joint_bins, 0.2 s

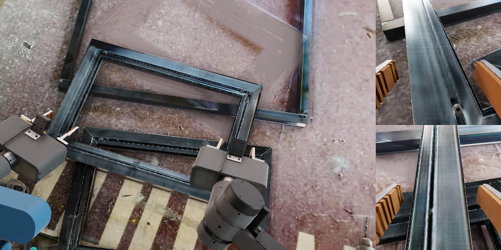R joints -127 -44 111 -129 73 71, 497 -277 37, 76 0 -65, -1 -100 -1, 60. L joints -31 71 -114 -18 82 -82, 447 97 37, 82 -22 -53, -28 -96 -2, 60. Camera 120 -267 960, 40 10 -91, 27 -96 1

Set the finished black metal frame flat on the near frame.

132 127 123 140 129 121 224 117 130 136 111 124 125 226
